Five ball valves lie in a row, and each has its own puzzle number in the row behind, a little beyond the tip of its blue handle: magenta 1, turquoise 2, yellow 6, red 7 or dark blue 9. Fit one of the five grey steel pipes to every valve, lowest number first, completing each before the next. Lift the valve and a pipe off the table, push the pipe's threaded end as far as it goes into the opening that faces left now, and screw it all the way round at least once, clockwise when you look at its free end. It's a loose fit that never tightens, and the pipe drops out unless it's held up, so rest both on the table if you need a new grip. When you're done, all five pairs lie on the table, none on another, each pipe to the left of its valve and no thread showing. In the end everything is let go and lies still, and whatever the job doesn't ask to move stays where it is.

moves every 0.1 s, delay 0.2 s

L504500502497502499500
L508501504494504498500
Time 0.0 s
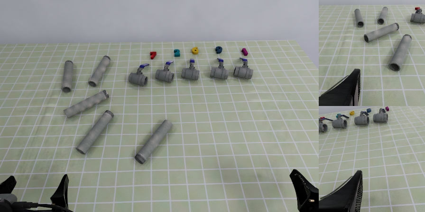C552 R579605286494535593599514501100 L438605286494536593600506504100

L518500510486509496500
L528497516481513495500
L541494527476516497500
L549494535473517500500
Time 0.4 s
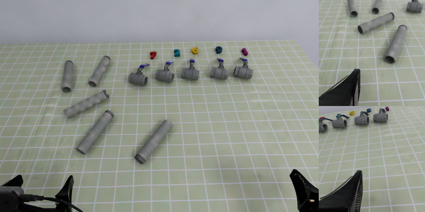C552 R579605286494535593599514501100 L441607287501547588600504497100

L558499543471515505500
L561505548470513511500
L563514548470512515495
L564520547470512518495
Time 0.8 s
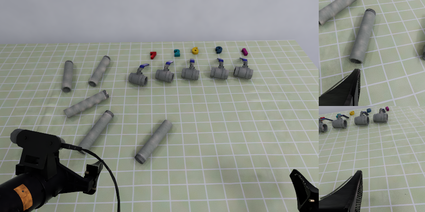C552 R579605286494535593599514501100 L458606299516574566597500476100

L562524541470513518482
L560525536469514517485
L552522525470515513476
L545518516471515509482
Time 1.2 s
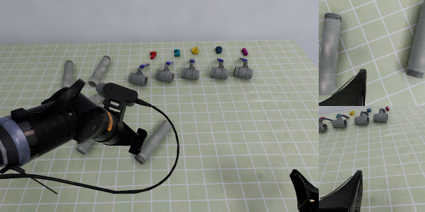C552 R579605286494535593599514501100 L479613316506594534592509461084

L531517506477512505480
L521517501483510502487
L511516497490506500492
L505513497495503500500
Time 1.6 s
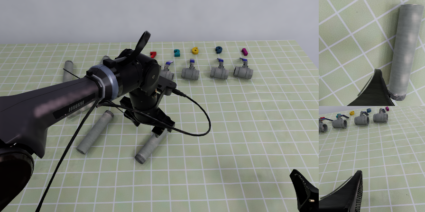C552 R579605286494535593599514501100 L493620323499600506584504446055

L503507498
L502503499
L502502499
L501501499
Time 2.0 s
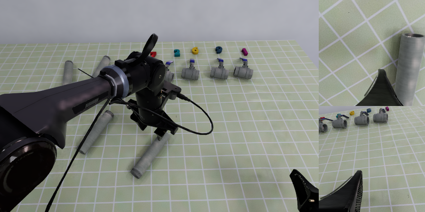C552 R579605286494535593599514501100 L495624322499600500582501443050

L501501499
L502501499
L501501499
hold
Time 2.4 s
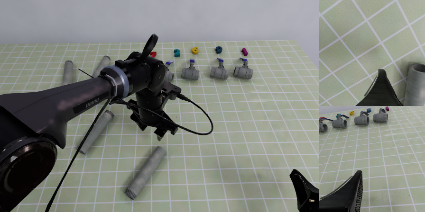C552 R579605286494535593599514501100 L495624322499600500582501443050

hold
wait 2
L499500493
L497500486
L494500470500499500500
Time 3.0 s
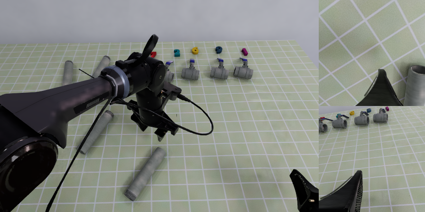C552 R579605286494535593599514501100 L495624322499600499582501443050

L493499458500498499500
L491499451
L490499450501497499500
L492499460
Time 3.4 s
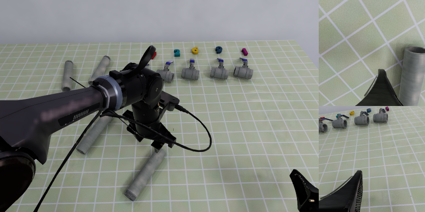C552 R579605286494535593599514501100 L492625312498600498582500443050

L494499471
L497499485
L499500493
L499500498
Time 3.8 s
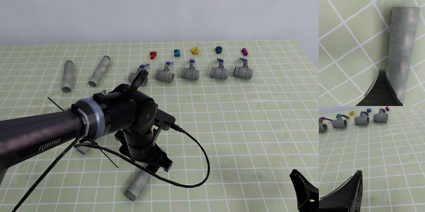C552 R579605286494535593599514501100 L490624299499600498583500444050

hold
L499499499
L499499499
hold
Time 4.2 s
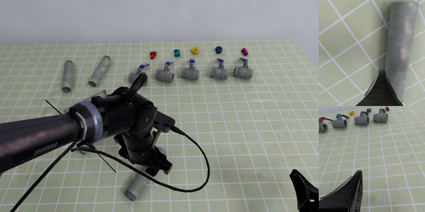C552 R579605286494535593599514501100 L490625298499600498583500445050

hold
hold
hold
hold
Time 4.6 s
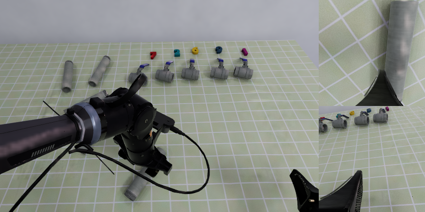C552 R579605286494535593599514501100 L490624298499600499584500445050

L500505500
L500510500
L500517500
L500524500
L499527500
L499526500
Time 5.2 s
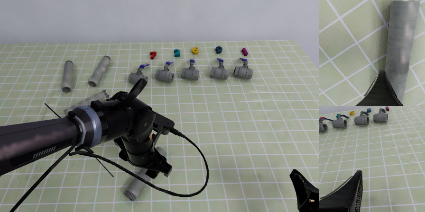C552 R579605286494535593599514501100 L490627298500600500584500445050

L499520500
L500515501
L499510501
L499507500
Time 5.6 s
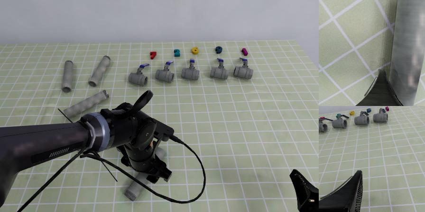C552 R579605286494535593599514501100 L490634298500600500584500445050

L498505500
L498504500
L498504500
L498504500
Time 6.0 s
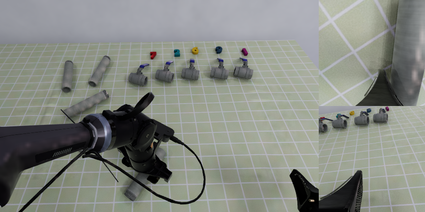C552 R579605286494535593599514501100 L490635298500600500584500445050

L498503500
L499502500
hold
hold
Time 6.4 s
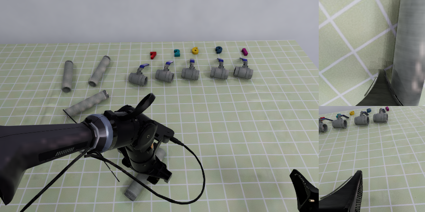C552 R579605286494535593599514501100 L490636298500600499584500445050

L500499500500500500471
L500499500500500500471
L500495500500499500484
L500492500500498500490
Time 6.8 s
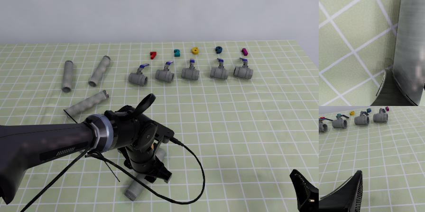C552 R579605286494535593599514501100 L490636298499600499584500445034

L500487502500489500490
L500483504500480500490
L500483507501465500490
L502485511502454499490
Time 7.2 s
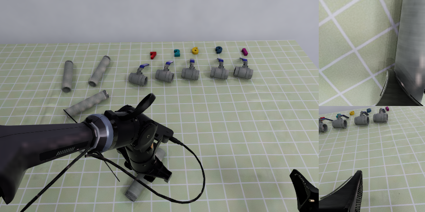C552 R579605286494535593599514501100 L490636297499600498586500450032

L503487515503444498490
L503488517504438498490
L502490517503435498490
L502492517503434497490
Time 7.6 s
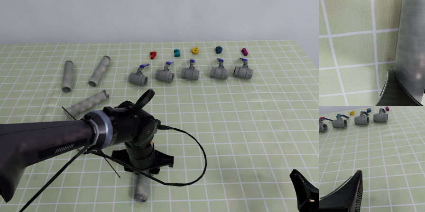C552 R579605286494535593599514501100 L489634299498600497600502498032

L502495517503436497490
L502497517503439497490
L503499516504449497490
L504499515504457497490
